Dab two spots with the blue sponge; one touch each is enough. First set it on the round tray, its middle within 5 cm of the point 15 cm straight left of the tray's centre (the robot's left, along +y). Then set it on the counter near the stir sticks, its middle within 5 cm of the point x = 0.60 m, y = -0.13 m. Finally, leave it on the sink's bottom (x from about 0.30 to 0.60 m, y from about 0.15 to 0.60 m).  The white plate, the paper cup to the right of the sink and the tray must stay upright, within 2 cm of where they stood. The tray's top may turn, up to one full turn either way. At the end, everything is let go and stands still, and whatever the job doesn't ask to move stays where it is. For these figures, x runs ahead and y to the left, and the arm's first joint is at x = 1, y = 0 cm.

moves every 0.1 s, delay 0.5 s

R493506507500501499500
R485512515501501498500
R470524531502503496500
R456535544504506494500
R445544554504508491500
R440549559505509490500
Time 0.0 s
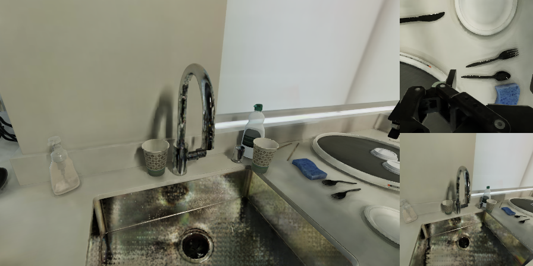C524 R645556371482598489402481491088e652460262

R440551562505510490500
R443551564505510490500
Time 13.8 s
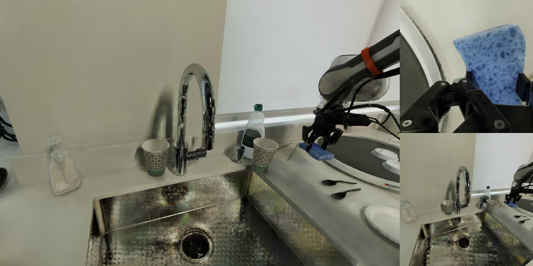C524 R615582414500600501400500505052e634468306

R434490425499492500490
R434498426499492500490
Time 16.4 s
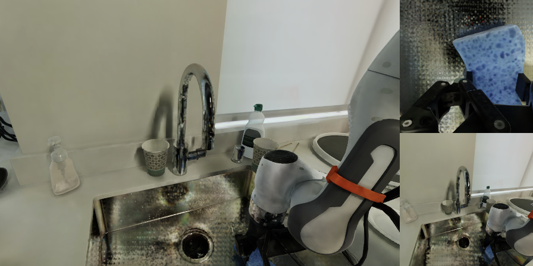C524 R546642342500600499402500478052e601483311

R493507507
R493507507
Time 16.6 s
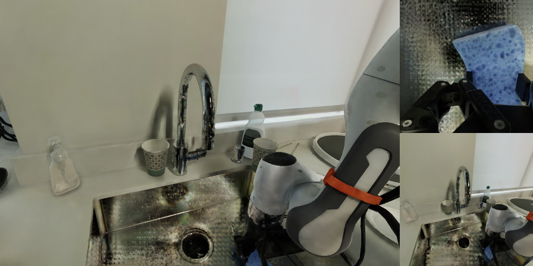C524 R546644342500600499402499478052e600484312

R494506505
R496505504
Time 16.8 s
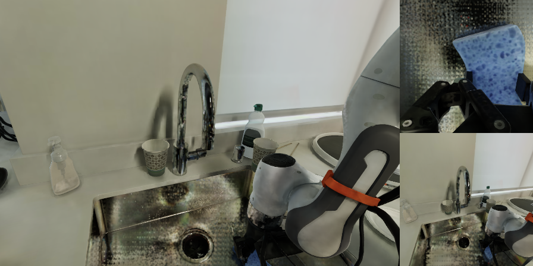C524 R546645342500600499402499478052e600485312

R498503502
hold
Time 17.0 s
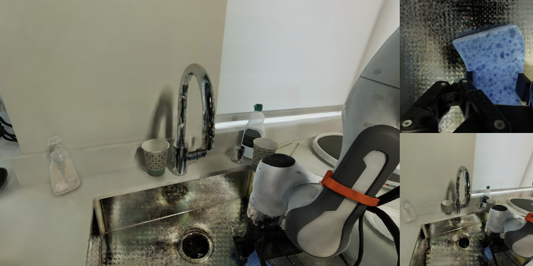C524 R546645342500600499402499479052e599485312

hold
hold
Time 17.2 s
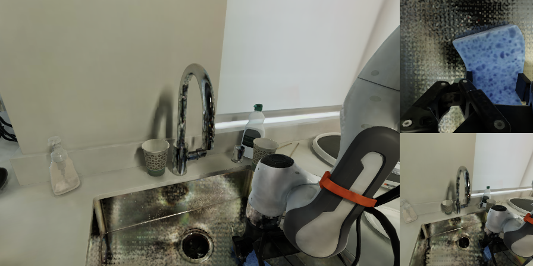C524 R545645343500600500402500479052e599486312

hold
hold
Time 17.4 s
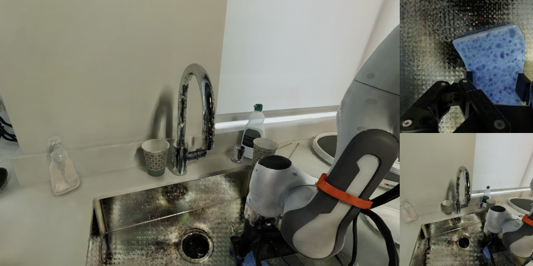C524 R544646344500600500402500479052e598487312

hold
hold
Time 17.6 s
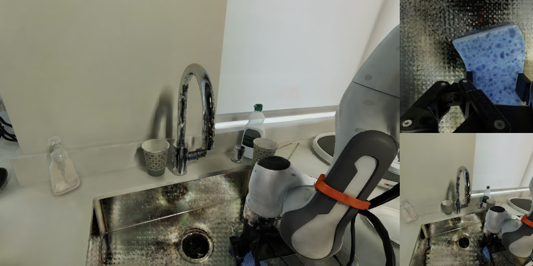C524 R544647344500600500402500479052e597487312

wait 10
R501499499499500500537
R501499499499500500537
R501488499499500500537
R501478499499500500529
R502459498499500500521
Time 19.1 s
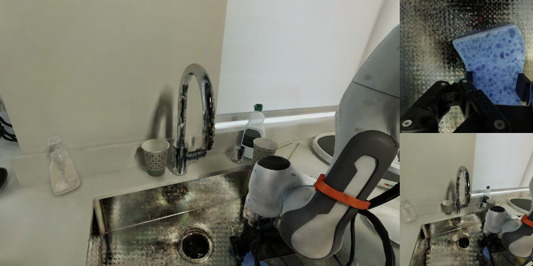C524 R544647344500600500402500479052e597487312

R503444498499500499512
R504433497
